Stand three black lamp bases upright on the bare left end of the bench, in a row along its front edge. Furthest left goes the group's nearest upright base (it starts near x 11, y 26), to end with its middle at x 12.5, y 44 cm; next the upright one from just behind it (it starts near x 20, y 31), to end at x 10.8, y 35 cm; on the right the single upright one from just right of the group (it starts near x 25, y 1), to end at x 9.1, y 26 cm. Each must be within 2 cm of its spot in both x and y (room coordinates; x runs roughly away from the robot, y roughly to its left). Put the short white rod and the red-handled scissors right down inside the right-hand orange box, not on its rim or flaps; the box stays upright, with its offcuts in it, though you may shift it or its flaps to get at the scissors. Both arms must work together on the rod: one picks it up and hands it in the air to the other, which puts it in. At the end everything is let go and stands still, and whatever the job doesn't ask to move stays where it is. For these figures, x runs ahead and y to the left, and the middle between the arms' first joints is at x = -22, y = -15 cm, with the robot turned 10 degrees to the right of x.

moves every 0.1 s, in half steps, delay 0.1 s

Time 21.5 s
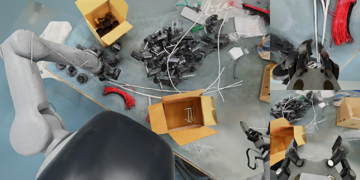C579 R627678251516555582599495484121e572680156 L453755315529595490468500405019e399622307

L496506500501500502481
L498502501501500502481
L500500500500500500492
hold
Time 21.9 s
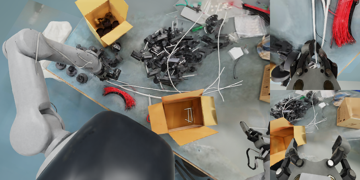C579 R627678251516555582599495484121e572680156 L453756315528595490468500405003e402622307

hold
hold
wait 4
R480500498498494501460 L511496499
R459500493496488500460 L522492494
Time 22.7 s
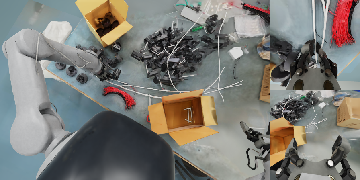C579 R626678251515555582599496485115e572680155 L453756315528595490468500405003e402621308

R426500487491476500460e504470447 L535482489
R400500481487466501461e506458434 L541474488
R385506476482462497473 L543458491506504499498e516466500
R375506479482462497488 L543444494511506499498e509454495
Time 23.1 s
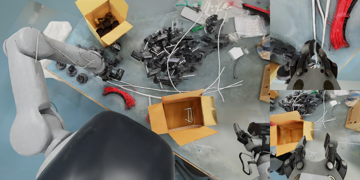C579 R609678248498561579600497505058e573675147 L459752314528596491468501405003e404619308

R370506487484462496500e509454456 L546444497520512495498
R370506494484462496500e521438456 L555448499532516491498
R376516509480466493500 L559452494534520487498
R381518529480472493500 L562454492536522486498
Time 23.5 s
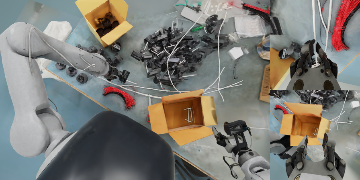C579 R583678245480569569595497531051e576666141 L469741315533594507460520410003e405611307

R405518540484480493500e561386506 L562454495535522485498
R432516541489486493500e562348511 L562454492534524483498
R448522539486492492500 L560456496535522480498
R453522538485494490500 L558458492532524479498
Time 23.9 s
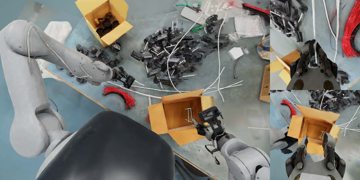C579 R564681255472574561590498543051e586641144 L482731316547584526452549427003e408608306

R451532547479494484500e507252625 L555460492531524478498e506506503
R430542563477488483500 L554460494530524476498e507512505
R411544574476486486500 L554462494526522473499
R406542581477488488500 L555462496525524472499
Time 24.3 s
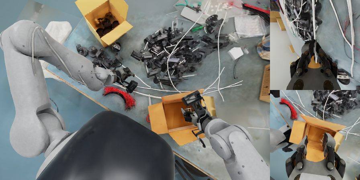C579 R552684267476582553589497546051e587600166 L495721316567566534453573450003e410609307

R404540585479486487500 L551466496522522474499
R404538585480486489500 L547468498520522475499
R402540586481488488500 L540474498518518478499
R403540588483488487500 L532480500512514481499e491530505
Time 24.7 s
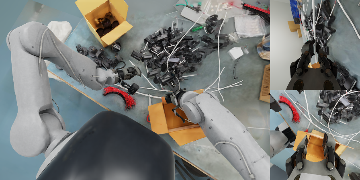C579 R535691283479590538585497552051e577591202 L506713315584545532463588471002e413612308

R406540581484488488500e420536631 L522488499508510486499e479528503
R413538577485490490500e419546613 L512490505504504491499
R434530554490494494500 L507496500
R455520535494496497500 L503498501
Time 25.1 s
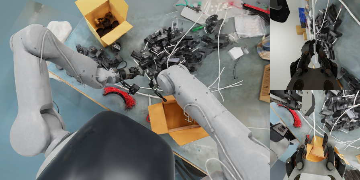C579 R519698299485595527581497558051e563596226 L510710315589536528469593478002e412616309

R479510516 Le488508500
R491502508 Le488508500
R497500499
hold
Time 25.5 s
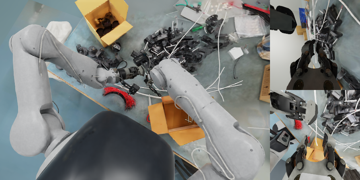C579 R515700302486596525581497559051e558599231 L510710315589536528469593478002e411617309

hold
R498522504
R499544510501500502500
R499556510
R496556509
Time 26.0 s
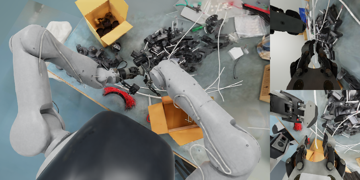C579 R514705303485595525581497559051e558602233 L510710315589536528470593478002e410617309

R495542507
R499530505
R500514504502502499460
R501506502502502499460
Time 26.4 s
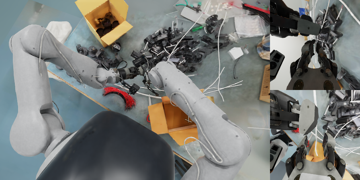C579 R514712305485595525581498559044e556606236 L510710315589536528470593478002e410617309

R502502499500500500463
R502502499500500500481
hold
hold
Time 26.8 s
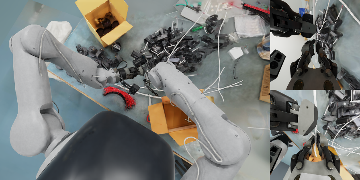C579 R513712305485595526581497558005e556607236 L510710315589536528470593478002e410617309

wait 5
L500500500502500499539
L500500500502500499539
L479492491500500500529
L457484485500500500510
R511484503 L430478487498494501500e416486479
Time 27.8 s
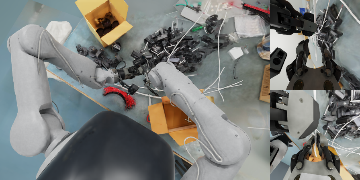C579 R514713305485595526581497558005e556606235 L508709314589535529470593479039e407616308

R522470506499504498496 L414474491498488501500e393490467
R530442499499520498496 L407476507499478498500
R530424492498534501496 L408482516500474500500
R537408476498546501496 L413490525500470500500
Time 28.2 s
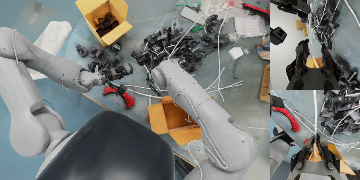C579 R518706304489596525587497550005e558602232 L490704315585536538472593476040e389614302

R542402465498556501496 L419494532499466498500e417520451
R547412445499558503496 L443498526499472498500e435524459
R554426433502558503496 L463498519499480498500
R560448415504556502496 L485498506500492500500
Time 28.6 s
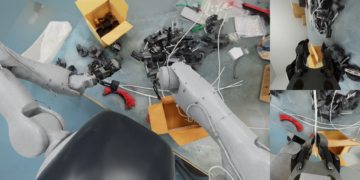C579 R527689294499597526599499510005e565592220 L476704322575535555478593470040e376617294

R564462406508556502496
R566482398507556500496e564496394 L502498496
R569496396507554500496 L502498496
R568514401506552499496 L502498496
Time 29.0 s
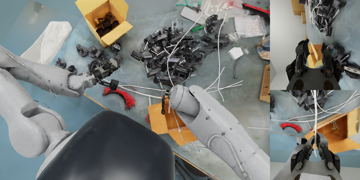C579 R538683279510595528596499472005e575588203 L475704323574535557479593470040e375617293

R565526408506550499496e519492420
R555550427503544498496
R556564445501540495496
R536588463496530498496e507516524 Le492506493
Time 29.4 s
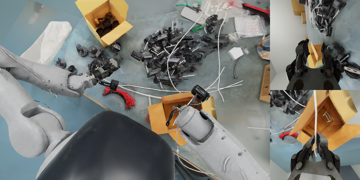C579 R553691261523593527577499437005e582590189 L475703323574535557479593470040e375617293

R525602474496522500496e496512553 Le492506493
R515580487496510498496
R507554492
R499524498e487492526
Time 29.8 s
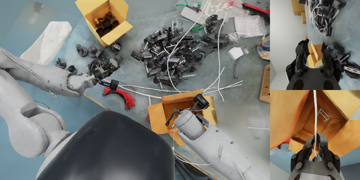C579 R558707257527594522569497427005e583593195 L475703323574536557479593470040e374618292

R499508498e486486515
R504498502
hold
hold
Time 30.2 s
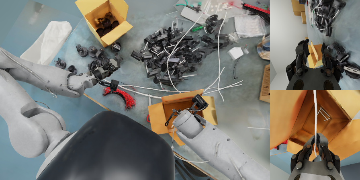C579 R558710257527594522569497427005e581593198 L475703322574535557479593470040e374618292

hold
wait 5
R500524500498502501496
R498548501
R497574495e487524558
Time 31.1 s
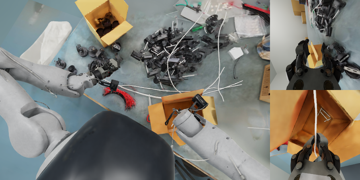C579 R558712258527594522568497427005e581594200 L475703322574535557479593470040e374618292

R499588494e487532565
R502594492
R499594494
R498594492
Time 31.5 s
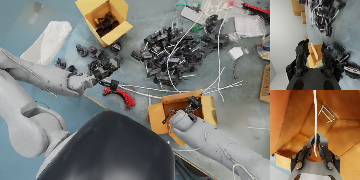C579 R558729258527594522568498426005e580602211 L475703322574535557479593470040e374618292

R498594492
R498584492
R496572493
R498552497
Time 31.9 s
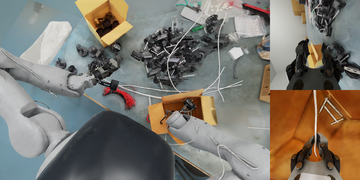C579 R558746258527594521568497426005e580615219 L475703322574535557479593470040e374618292

R498536497
R499518498500500500521
R499506498500500500521
R500502500500500500515
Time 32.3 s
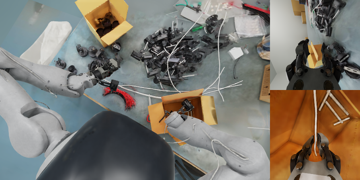C579 R558752257527594521568497426016e579620221 L475703322574535557479593470040e374618292

hold
hold
hold
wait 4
R500476500 L510514481497506502460
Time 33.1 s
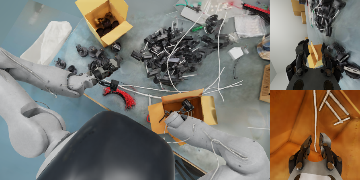C579 R558752257527594521568497426025e579619221 L475703322574535557479593470040e374618293

R500452500 L520528463496510505460
R499410503 L537552435494518510474
R499382503 L549568412494524513493
R500362509 L555576399493528516500
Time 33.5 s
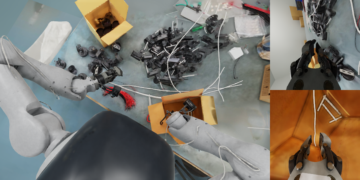C579 R558740256527594520568496426025e580610216 L480710313577540549472591470000e382620298

R501358506 L559580397491528517500
R491370508503496501500 L563576397494530517500
R479386507503490501500 L564574399494530517500
R449424504500476504520e456430475 L575564402493528520500e646530522
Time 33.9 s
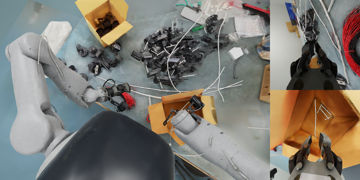C579 R556714256526595520569496428025e578592204 L492726291580552531455585473000e404628307

R423456502497464506520e447442505 L584556406494526522500e657518509
R437480495494468501512 L600542408496528521500
R451492498497476499500 L605536414495526524500
R474498499498488501500 L607540434497520518500e626512470
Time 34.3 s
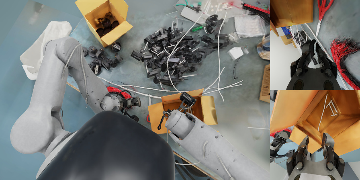C579 R544706256519596522582497443044e571583203 L508739272573567514436574479000e431633308

R490500499e477484508 L605546454499514510500e628510457
Re476482507 L574546481501508506500
R506498499 L551538496
L523524503e543500478
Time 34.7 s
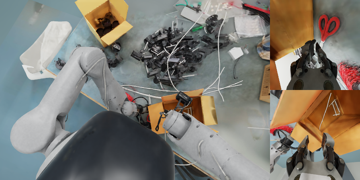C579 R541706256517596522585497447044e567581204 L525747263568573506429568484000e451635302

L505508501e522494490
L499502503
hold
hold
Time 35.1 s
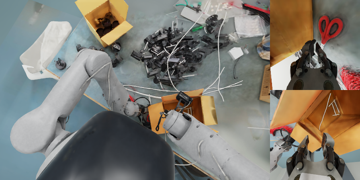C579 R542706256517596522584497447044e567580204 L526749263568573506429568484000e456635300

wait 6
L503504501
L504508500
L505512497e531492482
L502508496e538484478
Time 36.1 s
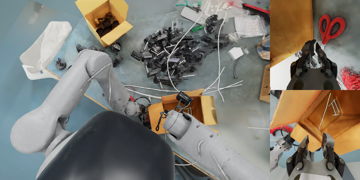C579 R542706256517596522584497446044e567580204 L527750264568573507429568483000e457636299

L503506498
L504510500
L506512499e528496480
L502508496e533488477
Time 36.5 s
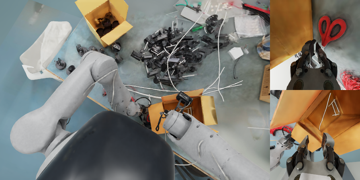C579 R542706256517596522584497446044e567580204 L528752264568573507429568483000e462634296

L503506498
L504508500
L504510500
L503508498e519498485
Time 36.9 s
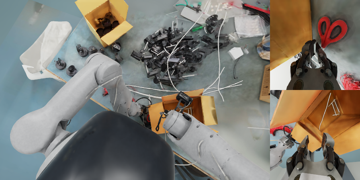C579 R542706256517596522584497446044e567580204 L529753264568573507429569484000e466634293

L498508497e521494484
L493506495
L492504498
L490502494
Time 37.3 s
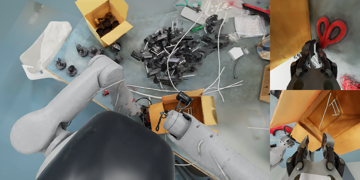C579 R542706256517596522584497446044e567580204 L529755264568573507429569484000e468633291

L488502491
L486502492
L489502493e508494493
L489502493498502504500e508490493
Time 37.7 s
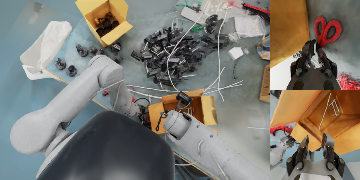C579 R542706256517596522584497446044e567580204 L527755263568573507429569484000e468633291

L489500493499502505500
L487500494499500505500
L490500494
L492500493499502505500
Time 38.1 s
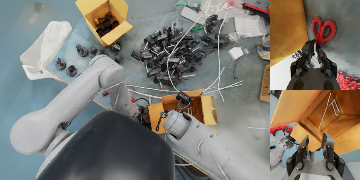C579 R542706256517596522584497446044e567580204 L525755262566575506427566484000e469632290

L489500493499502505500
L486500492499500505500
L490500494
L491500496498500504500
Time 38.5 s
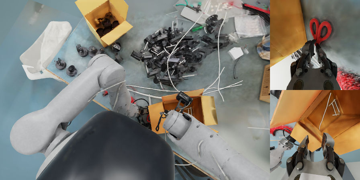C579 R542706256517596522584497446044e567580204 L523755261564577506425564484000e469630290

L488500495496500505500
L485500495497500506500
L490500494
L492500493
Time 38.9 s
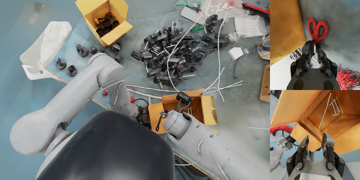C579 R542706256517596522584497446044e567580204 L521755261561579505423561483000e469629291

L490500494498500504500
L487500494497500506500
L491498496e504490495
L492498493498500504500e506492494
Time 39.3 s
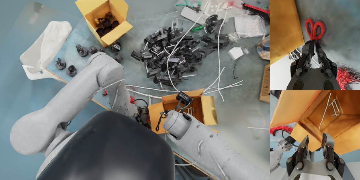C579 R542706256517596522584497446044e567580204 L519755260559581504421559482000e469629291

L489502493499502505500
L487500494499502505500
L492500493
L492500493498500504500
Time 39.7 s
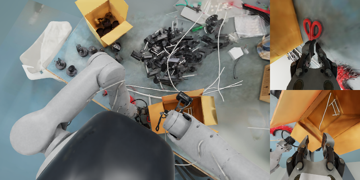C579 R542706256517596522584497446044e567580204 L517755260557582503419556483000e470627290

L489500493499500505500
L488498491499500505500
L492498493
L492500493498502504500
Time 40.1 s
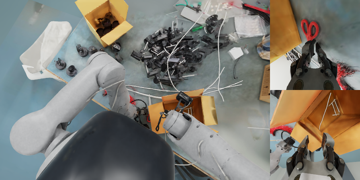C579 R542706256517596522584497446044e567580204 L515755259554584503417554482000e470626290

L490500494
L488498495498500504500
L491500496
L493500495498500504500
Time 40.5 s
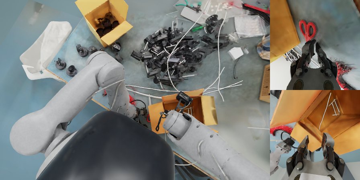C579 R542706256517596522584497446044e567580204 L513755258552585502416551483000e469626291

L489500493497500506500
L487498494497500506500
L493498495
L493498495
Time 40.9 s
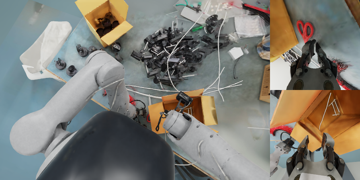C579 R542706256517596522584497446044e567580204 L511756257549587501414548482000e469625291

L489498493498500504500
L487500494497500506500
L493500495
L493498495498500504500
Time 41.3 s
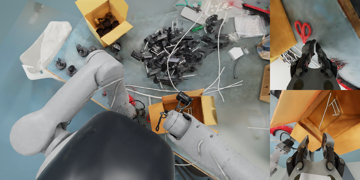C579 R542706256517596522584497446044e567580204 L509756257546589500413546482000e469624291

L489498493
L489498493499500505500
L491500496
hold
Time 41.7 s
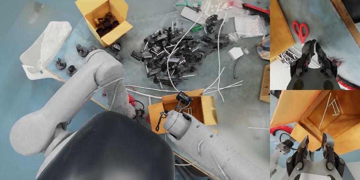C579 R542706256517596522584497446044e567580204 L507756256543590499411543481000e469623291

hold
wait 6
L511488503504500486500
L522476506508498474500
L539482512510498473500
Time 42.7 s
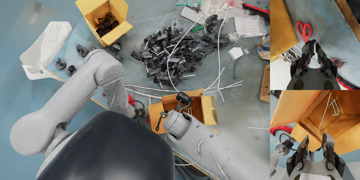C579 R541706256517596522584497446044e567580204 L510753257550587501415549481000e469624291

L560488512509500472500
L573500518509500476500
L573512518506500483500
L563520513505500488500e502540496
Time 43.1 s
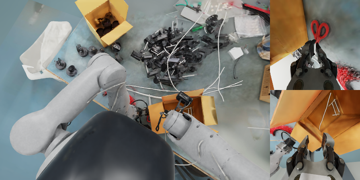C579 R541706256517596522584497446044e567580204 L523751260565576506426565484000e471627289

L550524506503500494500
L529522502
L516518500
L503512498
